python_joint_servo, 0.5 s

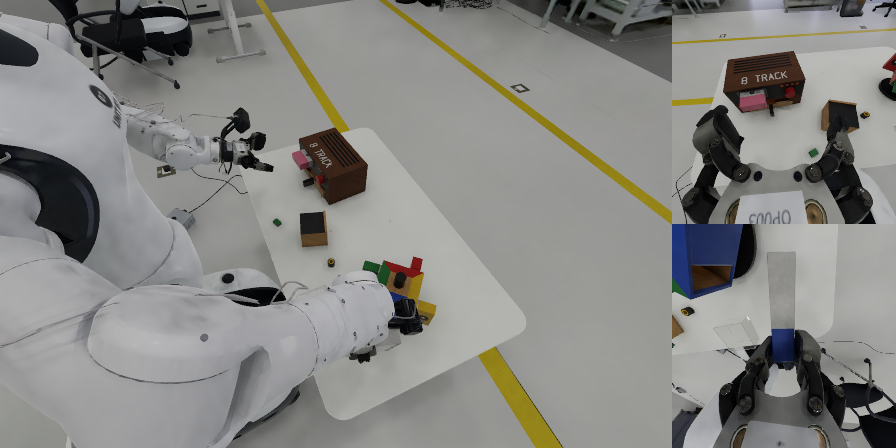R joints 14 -40 -60 -87 50 21 30, 422 -362 145, 12 7 -99, -22 -97 -10, 28. L joints 112 -42 -62 -119 53 33 2, 399 239 220, 95 -10 -29, -10 -99 0, 120. Camera 281 -559 865, 24 57 -78, 92 -39 0
right.servo_j([0.253, -0.699, -1.040, -1.512, 0.880, 0.366, 0.523])
right.gripper.move(0.028)
left.servo_j([1.958, -0.731, -1.078, -2.071, 0.922, 0.583, 0.033])
left.gripper.move(0.120)

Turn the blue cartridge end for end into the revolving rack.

right.servo_j([0.263, -0.673, -1.159, -1.487, 0.395, -0.125, 0.390])
right.gripper.move(0.012)
